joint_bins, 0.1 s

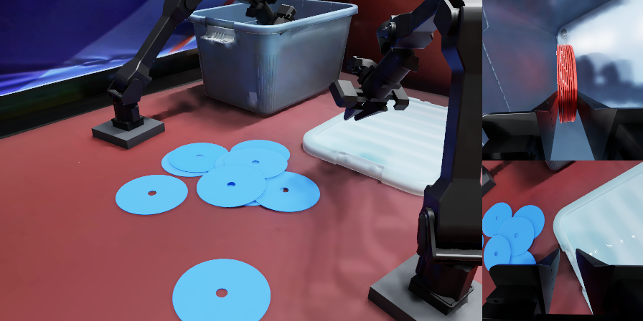R joints -40 109 80 -38 -20 -17, 290 -91 125, 6 51 -86, 90 -40 -18, 26. L joints 76 135 120 -31 0 90, 625 398 158, 69 -3 -72, -72 5 -70, 19. Camera -516 -527 499, 62 62 -49, 71 -71 0

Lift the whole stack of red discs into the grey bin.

128 128 128 128 128 128 76 128 127 118 138 128 128 0
